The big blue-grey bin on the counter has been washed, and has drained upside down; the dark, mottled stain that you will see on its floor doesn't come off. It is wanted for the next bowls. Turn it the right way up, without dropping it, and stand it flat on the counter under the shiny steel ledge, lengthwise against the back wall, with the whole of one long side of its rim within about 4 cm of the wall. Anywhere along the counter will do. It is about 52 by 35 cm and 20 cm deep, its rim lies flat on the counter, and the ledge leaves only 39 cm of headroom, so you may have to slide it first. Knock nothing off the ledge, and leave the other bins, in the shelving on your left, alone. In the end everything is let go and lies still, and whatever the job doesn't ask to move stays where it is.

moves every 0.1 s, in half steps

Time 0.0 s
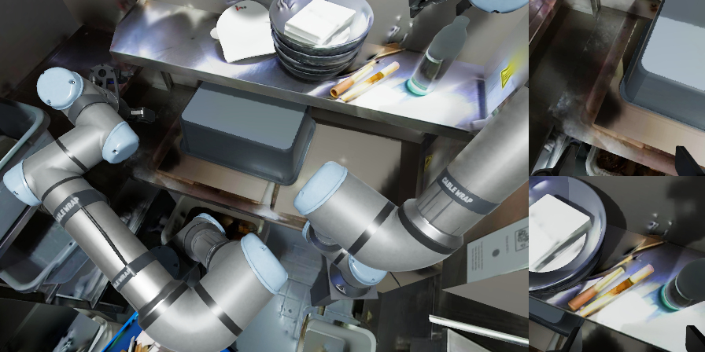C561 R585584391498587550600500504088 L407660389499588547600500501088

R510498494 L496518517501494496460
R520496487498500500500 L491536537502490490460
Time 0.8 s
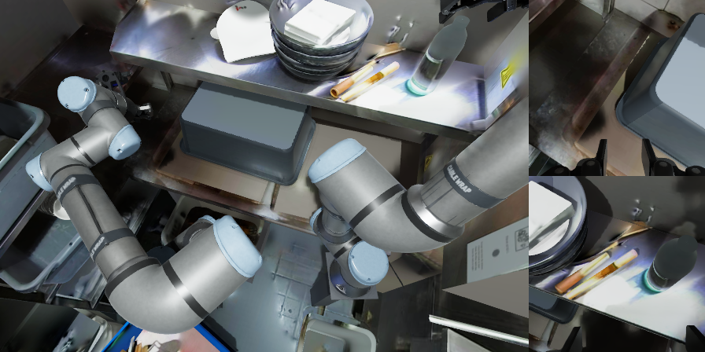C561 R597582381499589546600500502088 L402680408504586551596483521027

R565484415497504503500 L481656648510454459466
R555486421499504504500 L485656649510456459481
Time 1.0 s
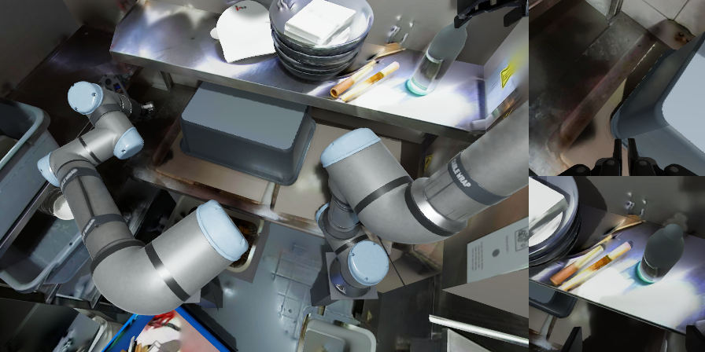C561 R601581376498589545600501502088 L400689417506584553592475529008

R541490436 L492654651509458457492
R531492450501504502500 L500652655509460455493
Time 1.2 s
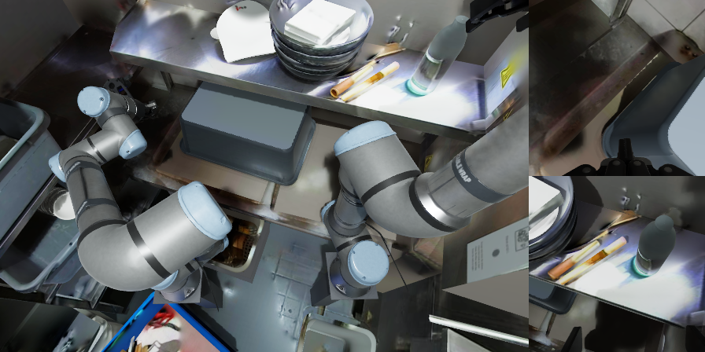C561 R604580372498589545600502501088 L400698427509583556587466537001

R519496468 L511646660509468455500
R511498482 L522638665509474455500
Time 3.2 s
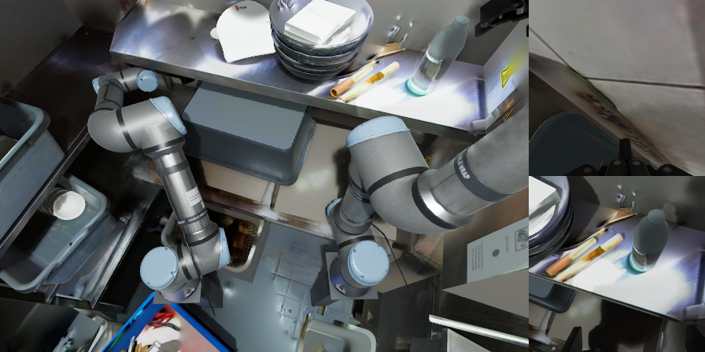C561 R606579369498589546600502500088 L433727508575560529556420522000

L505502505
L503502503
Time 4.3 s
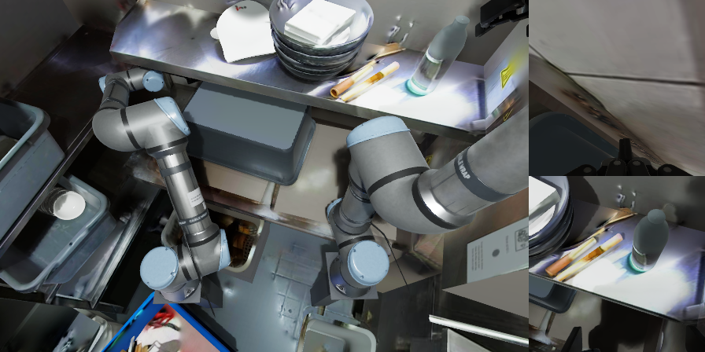C561 R606579369498589546600502500088 L440727508575559528555420522000

L555494471
L539494462
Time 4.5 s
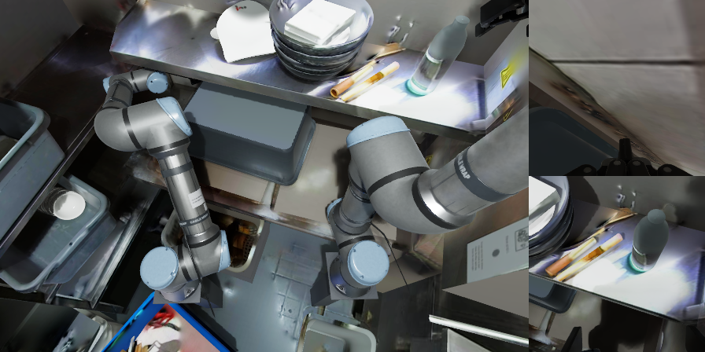C561 R606579369498589546600502500088 L444727507575559528555420522000

L516494444
L499494432
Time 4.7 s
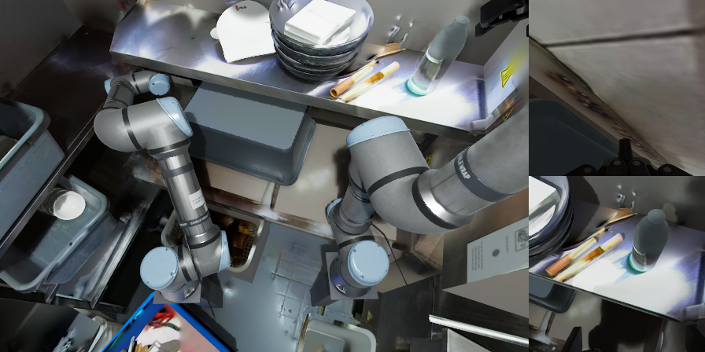C561 R606579369498589546600502500088 L446727504575559528555420522000

L482494411
L469494395
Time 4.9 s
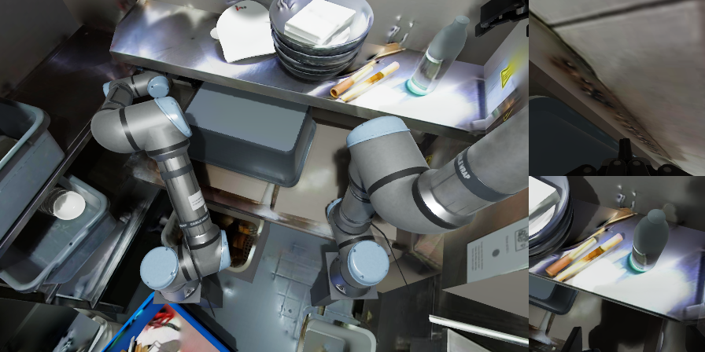C561 R606579369498589546600502500088 L445727499575559528555420522000

L459494378
L454494364
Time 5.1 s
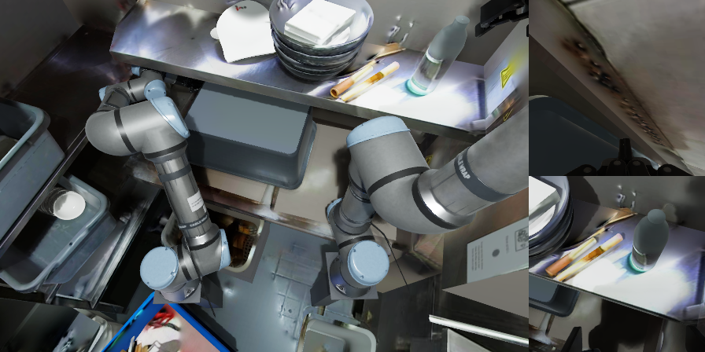C561 R606579369498589546600502500088 L443727494575559528555420522000

L453494354502496500500
L453494344502492500500
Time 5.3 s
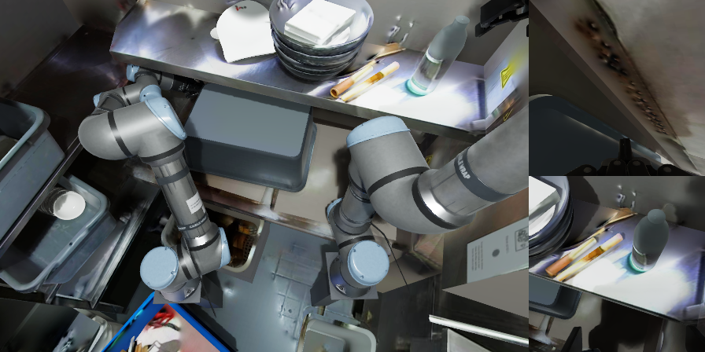C561 R606579369498589546600502500088 L441727486575559528555420522000

L455494338499488506500
L458494334498484510500
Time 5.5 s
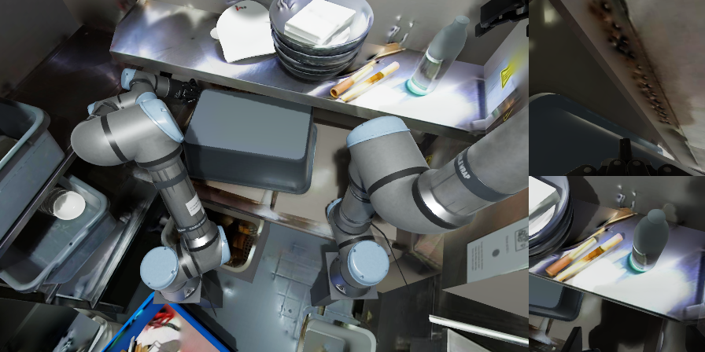C561 R606579369498589546600502500088 L438726477575559530555419522000

L460494333491482518500
L462494331489482528500
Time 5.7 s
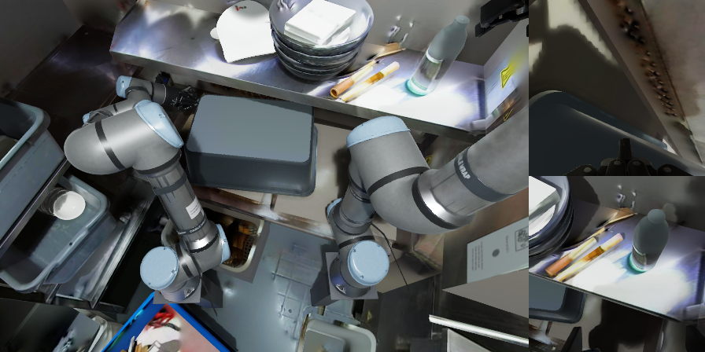C561 R606579369498589546600502500088 L435726465571562532557422526000

L467494331480484536500
L471494332474488545500
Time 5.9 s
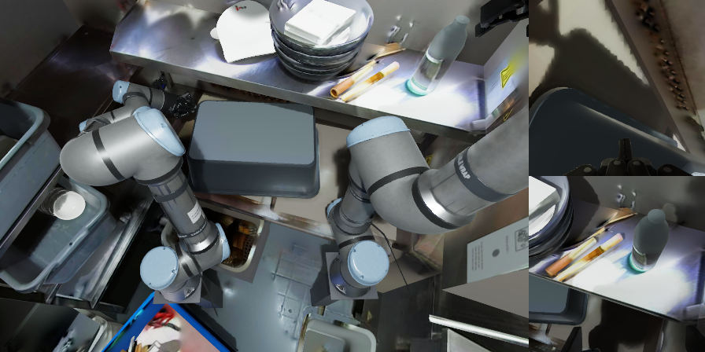C561 R606579369498589546600502500088 L433725455566568532561427530000

L476494337469492550500
L479494340464494551500
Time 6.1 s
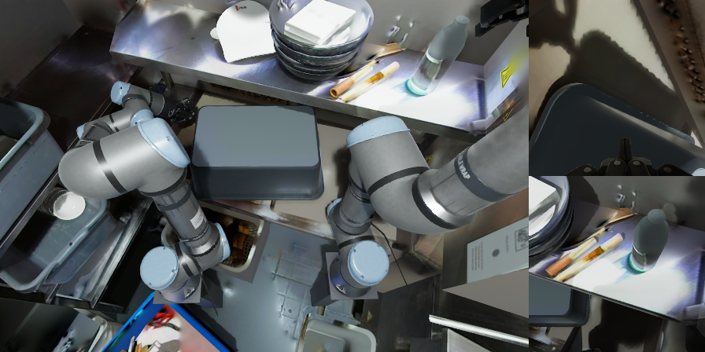C561 R606579369498589546600502500088 L431725445558576529567435536000

L484494345462498550500
L487492350462498550500
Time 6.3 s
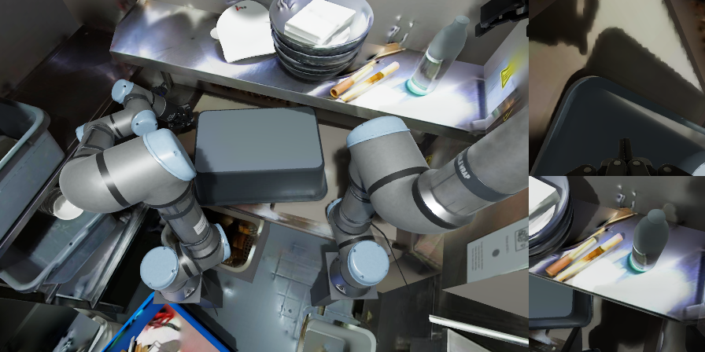C561 R606579369498589546600502500088 L430725438551582525572443540000

L489492357462500550500
L491490364464502551500
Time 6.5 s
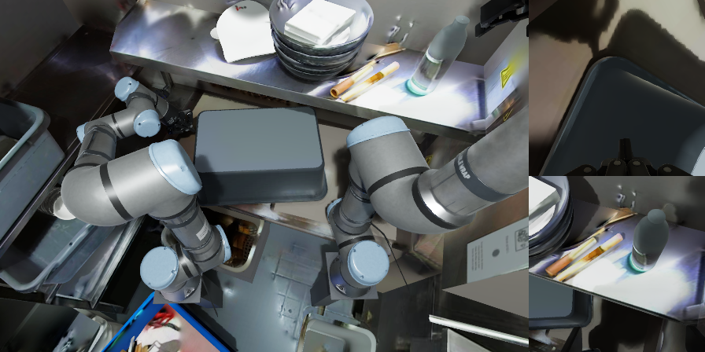C561 R606579369498589546600502500088 L430725427540590516578457545000

L494490370465502549500
L497490375467502547500
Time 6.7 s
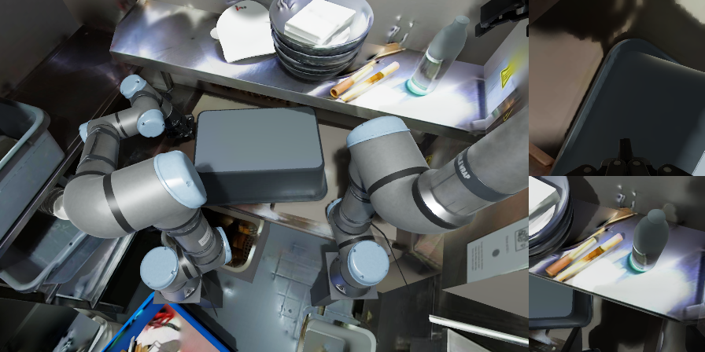C561 R606579369498589546600502500088 L429724420531595509582469547000

L498492386470504544500
L500492397471504540500
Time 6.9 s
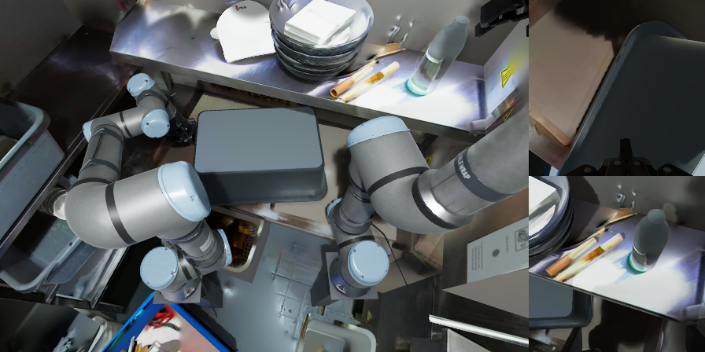C561 R606579369498589546600502500088 L429724413522598502585480549000

L500494418477504533500
L500494434480502528500
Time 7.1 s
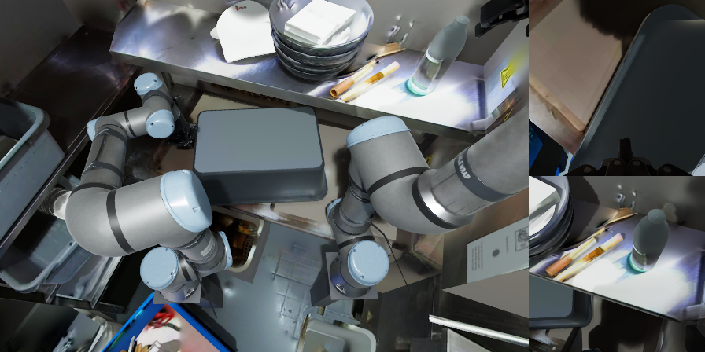C561 R606579369498589546600502500088 L429723408515599497587489549000

L501496455487502519500
L499496471493500513500
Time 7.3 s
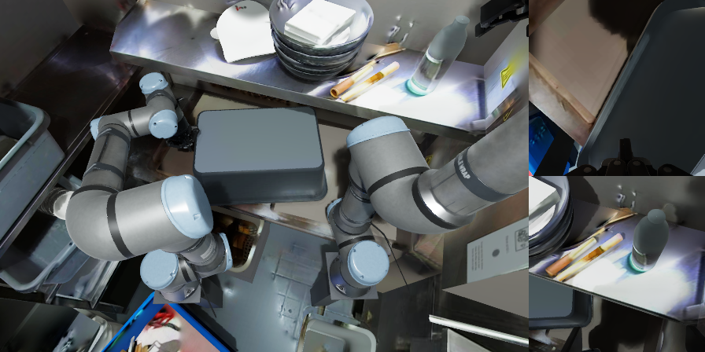C561 R606579369498589546600502500088 L429723405511599494587493549000

L500498484497500505500
L499498489
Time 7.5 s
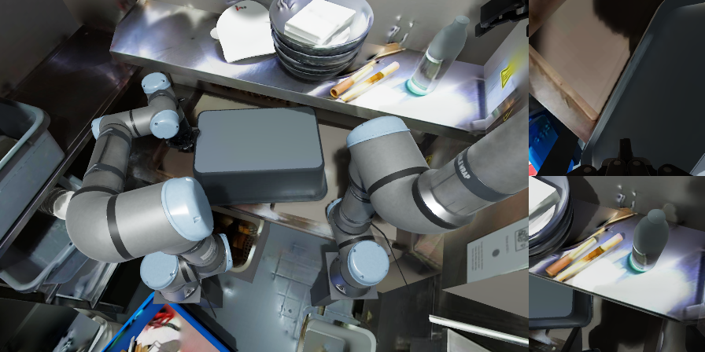C561 R606579369498589546600502500088 L429723404509599493587496548000

L500500494
L499500496
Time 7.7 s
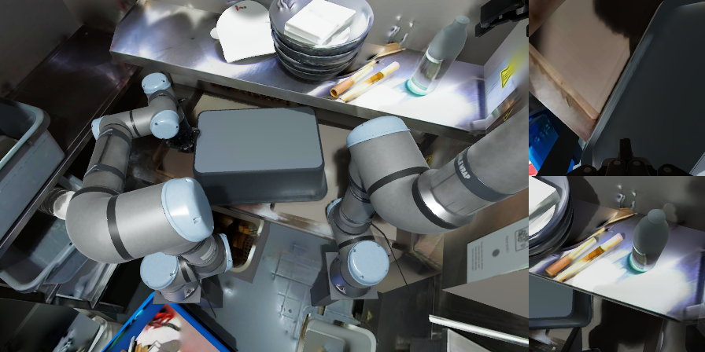C561 R606579369498589546600502500088 L429723403509599493587496549000

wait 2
L491498518508500494500
L484496537516498487500
L480496588534498472500
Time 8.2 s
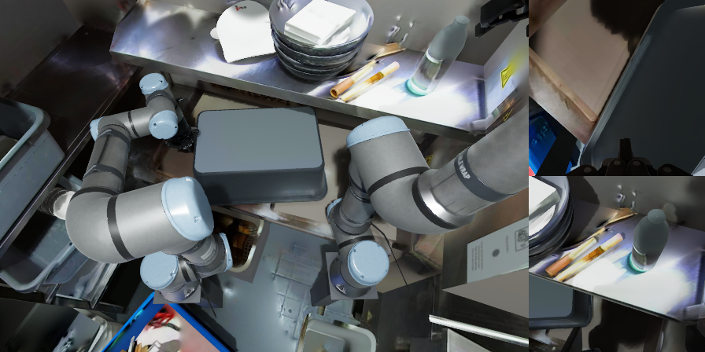C561 R606579369498589546600502500088 L429723404510599494587494549000

L476498628550496459500
L479500664563496446500
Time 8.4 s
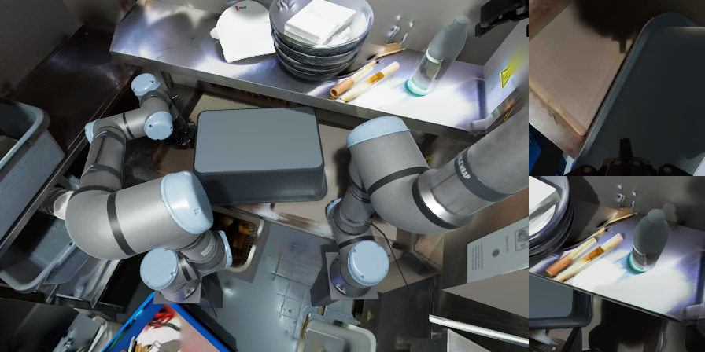C561 R606579369498589546600502500088 L427723412519598504586482548000

L481500687571494440500
L487498695574494436500
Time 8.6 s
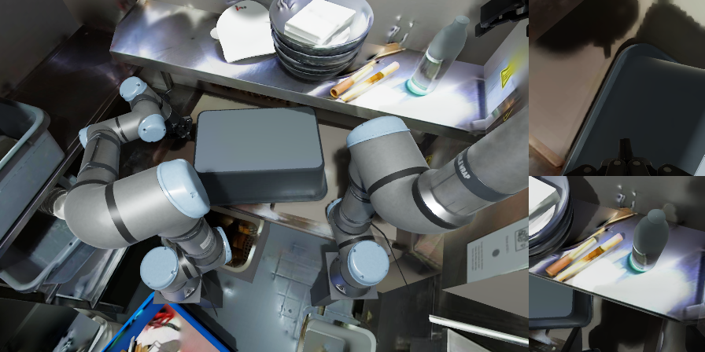C561 R606579369498589546600502500088 L427723423530593518582464545000

L493498698576494437500
L512498687558506436500
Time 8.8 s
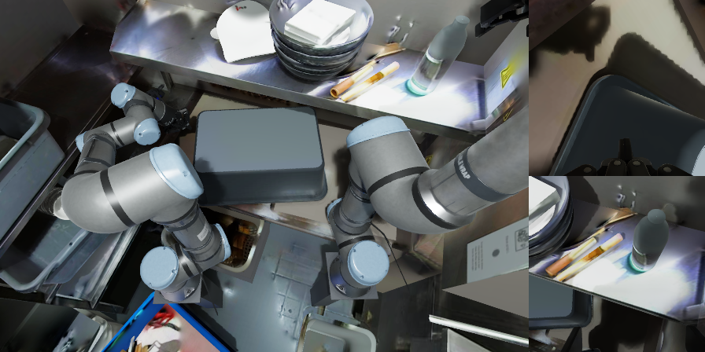C561 R606579369498589546600502500088 L426723435542585533575447539000

L532500675541518438500
L561500641521536443500
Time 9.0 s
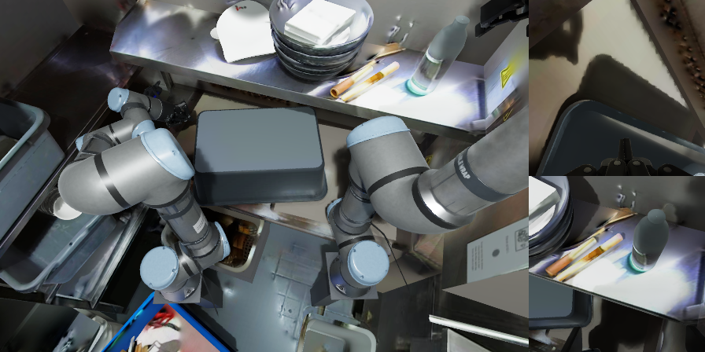C561 R606579369498589546600502500088 L428723445554575539569434531000

L586500615508548451500
L603502572498558460500
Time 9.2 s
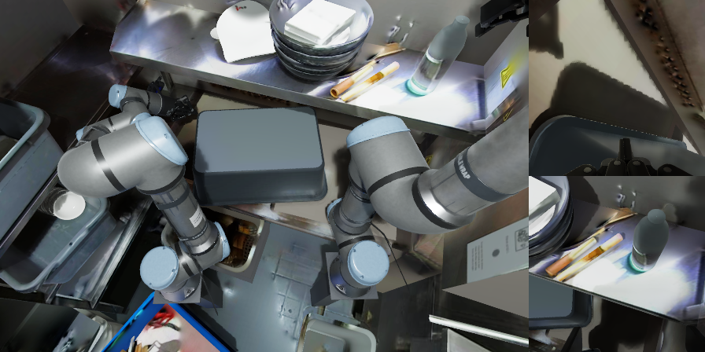C561 R606579369498589546600502500088 L431723451562569537565428525000

L614502537494564467500
L601502501494562476500
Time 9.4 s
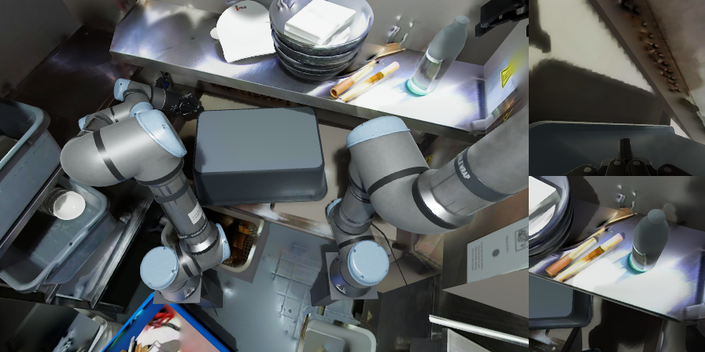C561 R606579369498589546600502500088 L437723455572564528562423518000

L587500475494558484500
L558500451495546488500
